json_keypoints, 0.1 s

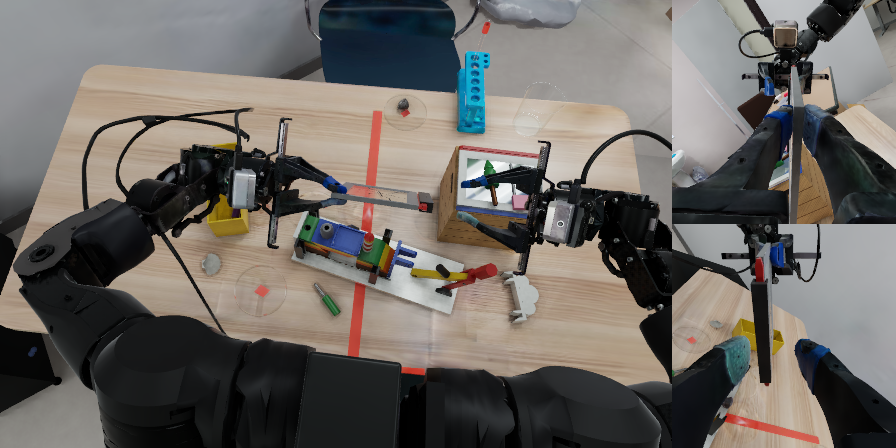R 269 -104 323, 3 100 -3, 83 -1 56, 31. L 252 50 336, -15 -97 19, -82 2 -56, 6. Camera -6 22 863, 38 5 -92, 13 -99 0
{"right": {"points": [265.3, -223.6, 326.3, 247.9, -103.5, 308.7, 290.2, -104.0, 337.0]}, "left": {"points": [269.9, 166.4, 313.1, 241.1, 50.2, 328.6, 262.4, 49.8, 343.2]}}

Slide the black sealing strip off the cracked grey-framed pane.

{"right": {"points": [268.8, -223.6, 328.2, 248.9, -104.0, 310.4, 290.1, -103.4, 339.1]}, "left": {"points": [274.2, 167.5, 313.7, 246.9, 52.5, 336.4, 263.3, 52.6, 347.8]}}
